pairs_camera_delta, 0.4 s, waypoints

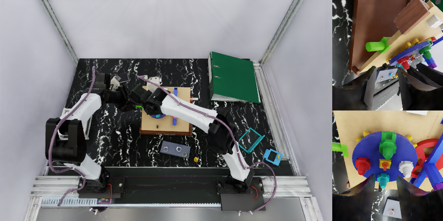R -41 -12 956, 5 -18 98, 99 -13 -8, 36. L -146 -27 977, 61 1 79, 67 -55 -50, 37. Camera 968, -1 -51 -86

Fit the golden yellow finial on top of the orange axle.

R: position x=+32 y=-8 z=-66 rotation rx=-2.4 ry=-1.6 rz=-2.8 grip=+1 | L: position x=+0 y=+0 z=+0 rotation rx=-0.1 ry=+0.0 rz=+0.1 grip=+1
